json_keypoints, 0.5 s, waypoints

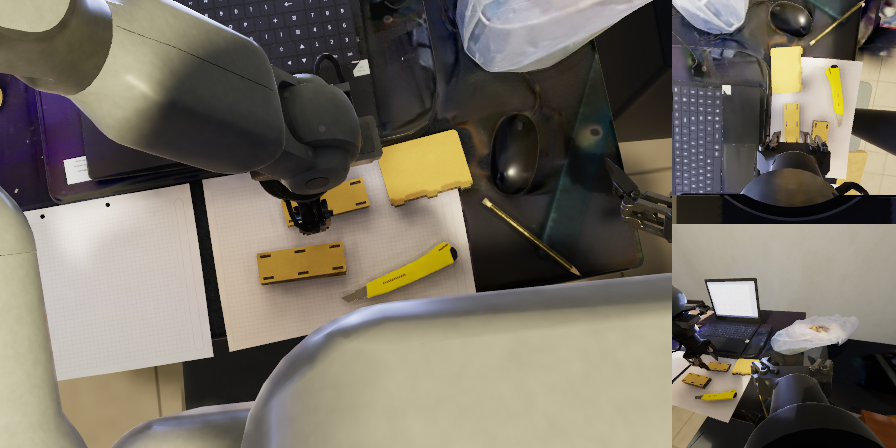R 294 -328 191, 78 24 -59, 27 -96 -3, 89. L 307 25 26, 0 0 -100, -99 -14 0, 50. Camera 103 13 1071, 16 -2 -99, -11 -99 0
{"right": {"points": [200.6, -356.0, 260.8, 279.0, -275.1, 192.3, 308.4, -380.4, 188.9]}, "left": {"points": [306.8, 25.4, 146.3, 272.5, 20.3, 26.2, 341.7, 30.2, 26.4]}}

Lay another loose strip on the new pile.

{"left": {"points": [305.0, 25.6, 144.3, 282.9, 22.3, 24.3, 327.3, 28.6, 24.3]}}
